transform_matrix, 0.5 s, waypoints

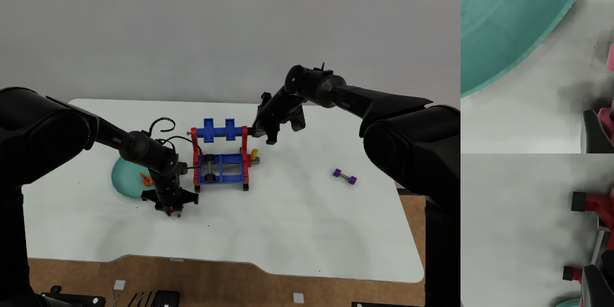R 464 -58 139, 16 39 -91, -97 -10 -22, 20. L 260 159 17, -15 0 -99, -1 -100 0, 21. Camera 10 -9 658, 58 3 -82, 6 -100 0
right matrix: 0.170 -0.972 0.163 0.464 -0.917 -0.096 0.388 -0.058 -0.361 -0.215 -0.907 0.139; gripper: 0.020
left matrix: 0.989 -0.011 -0.149 0.260 -0.011 -1.000 0.001 0.159 -0.149 0.001 -0.989 0.017; gripper: 0.021

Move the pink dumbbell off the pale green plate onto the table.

right matrix: 0.169 -0.973 0.158 0.462 -0.917 -0.096 0.388 -0.056 -0.363 -0.210 -0.908 0.139; gripper: 0.000
left matrix: 0.986 -0.012 -0.166 0.257 -0.011 -1.000 0.005 0.161 -0.166 -0.003 -0.986 0.018; gripper: 0.037
